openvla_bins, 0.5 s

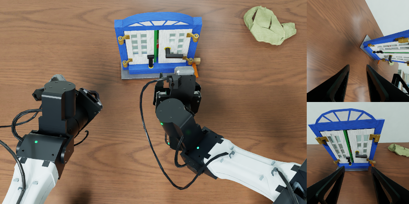R 51 -61 792, -6 -79 61, 100 -1 8, 58. L -157 -4 787, 17 -38 91, 67 -63 -39, 36. Camera 901, 0 -34 -94

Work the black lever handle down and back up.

128 132 124 128 128 127 163 128 128 128 128 128 128 102
